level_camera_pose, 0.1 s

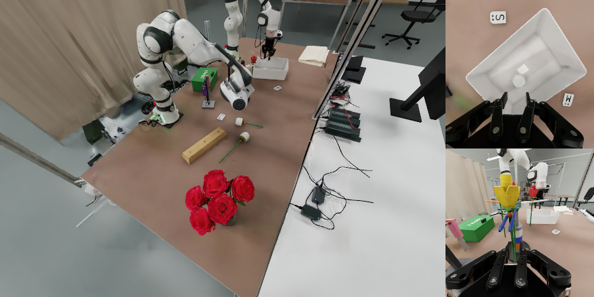R 102 679 1024, 12 35 93, 99 -1 -13, 25. L 372 724 1555, -1 100 0, 64 0 -77, 48. Camera 882, -4 80 60, 100 5 0
R525670506512535593599499487025 L593681639499600500564500423048

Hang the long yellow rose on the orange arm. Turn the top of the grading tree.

R523670495510535593599499489024 L588668630499600500530500405048
